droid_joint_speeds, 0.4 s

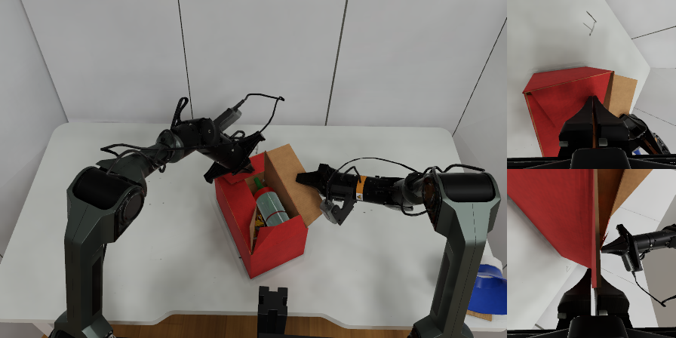R joints 2 117 -53 -76 -62 -78, 395 -93 137, 37 88 -28, -17 37 92, 3. L joints -24 118 -87 -26 38 -36, 428 34 140, 29 -46 -84, 36 -76 54, 0. Camera -235 9 980, 62 1 -79, 2 -100 0

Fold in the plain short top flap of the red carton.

[0.00, 0.00, 0.00, 0.00, 0.00, 0.00, 1.00, 0.01, -0.07, -0.10, 0.09, 0.16, -0.11, 1.00]
